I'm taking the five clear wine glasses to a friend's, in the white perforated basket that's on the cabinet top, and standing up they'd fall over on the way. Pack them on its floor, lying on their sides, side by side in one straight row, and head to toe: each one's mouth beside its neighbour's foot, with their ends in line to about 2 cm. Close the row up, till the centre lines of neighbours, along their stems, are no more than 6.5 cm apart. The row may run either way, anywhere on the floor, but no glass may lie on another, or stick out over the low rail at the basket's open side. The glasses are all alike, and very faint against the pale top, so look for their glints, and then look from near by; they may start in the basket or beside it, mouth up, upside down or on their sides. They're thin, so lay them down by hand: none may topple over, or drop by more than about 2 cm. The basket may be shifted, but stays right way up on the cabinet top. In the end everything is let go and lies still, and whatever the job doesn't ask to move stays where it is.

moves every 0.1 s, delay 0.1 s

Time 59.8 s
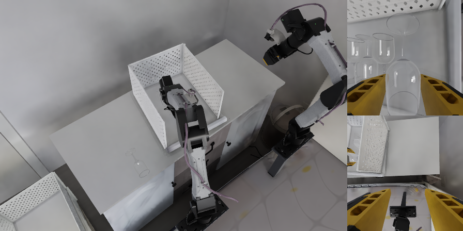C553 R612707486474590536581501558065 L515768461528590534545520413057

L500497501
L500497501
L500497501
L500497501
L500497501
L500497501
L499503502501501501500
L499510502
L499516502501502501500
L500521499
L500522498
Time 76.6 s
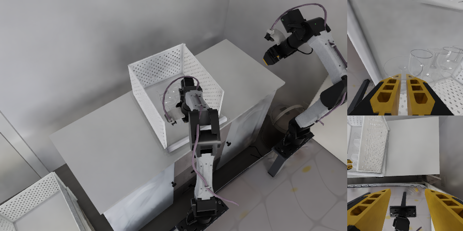C553 R612707486474590536581501558065 L518766450490597522456475586007

L502531495495500497500
L502532494494500497500
L502534493493500497500
L502535492493500497500
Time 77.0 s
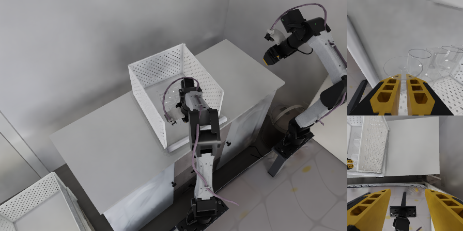C553 R612707486474590536581501558065 L517768451489596525456473586007

L502535492493500497500
L502532491493500497500
L502529491493500497500
L502528491493500497500
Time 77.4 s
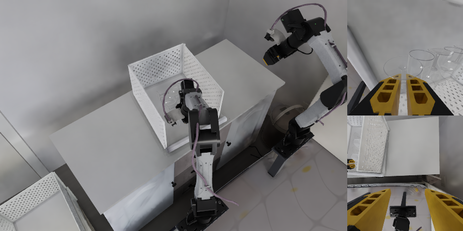C553 R612707486474590536581501558065 L517770451489596525456473586007

L502527491493500497500
L502527491493500497500
L502527491493500497500
L502523492494500497500
L502513495497500498500
